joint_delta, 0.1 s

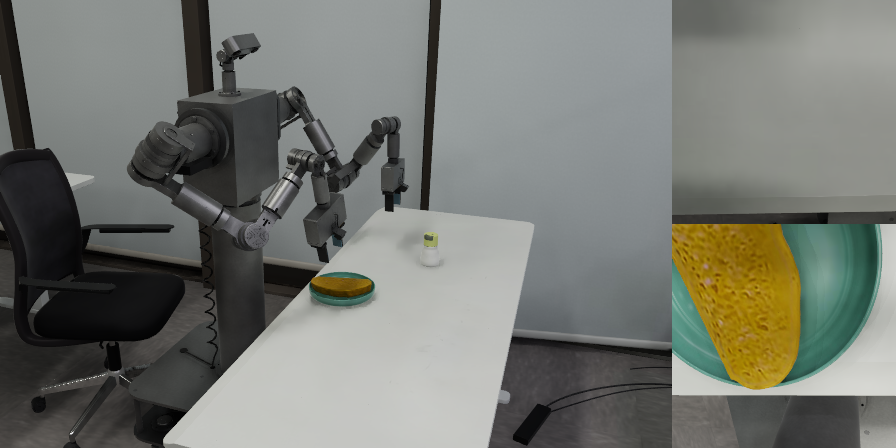R joints 139 -113 44 86 33 -117 -101, 341 -65 169, 5 25 -97, -16 -95 -25, 73. L joints -122 -89 105 -110 -15 138 -25, 395 405 168, 3 -3 -100, 1 -100 3, 82. Camera 951 -1673 877, -33 88 -34, 94 35 0

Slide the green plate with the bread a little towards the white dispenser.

R496504498495500509496467
